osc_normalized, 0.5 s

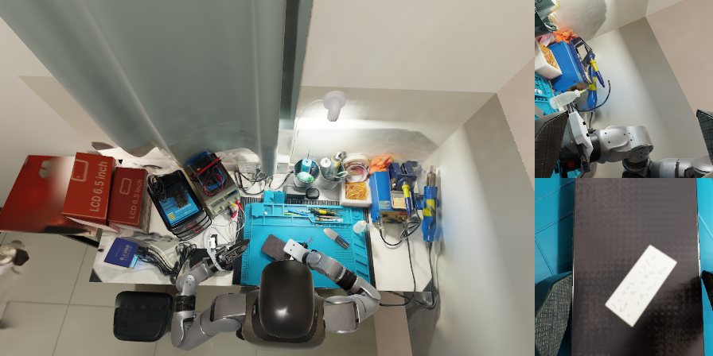R 194 -30 14, 26 53 -81, 88 -47 -3, 75. L 192 122 201, 52 -82 23, -41 0 91, 82. Camera 3 40 1096, 43 2 -90, 5 -100 0

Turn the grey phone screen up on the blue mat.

[0.001, 0.010, 0.003, 0.009, -0.002, 0.000, 0.16, 0.000, 0.000, 0.000, 0.000, 0.000, 0.000, -1.00]
